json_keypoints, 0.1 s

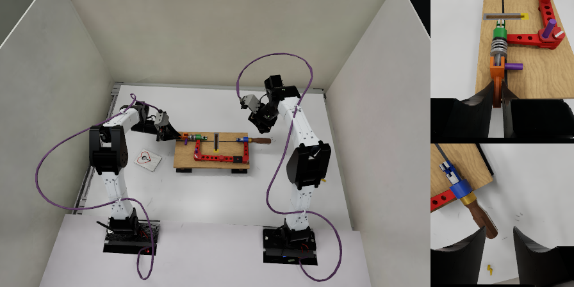R 427 -197 145, 15 32 -94, 91 -40 1, 40. L 395 164 96, 0 -97 -25, -100 0 1, 10. Camera -108 -23 984, 47 2 -88, 5 -100 0
{"right": {"points": [408.2, -235.1, 256.8, 399.4, -185.0, 144.1, 454.2, -209.2, 145.0]}, "left": {"points": [394.7, 280.1, 126.1, 379.7, 163.8, 96.4, 410.1, 163.9, 96.1]}}

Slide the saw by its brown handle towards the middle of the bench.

{"right": {"points": [388.7, -257.5, 238.0, 359.9, -198.7, 133.1, 419.3, -203.0, 131.3]}, "left": {"points": [394.7, 280.1, 126.1, 384.9, 163.8, 96.3, 404.9, 163.9, 96.2]}}
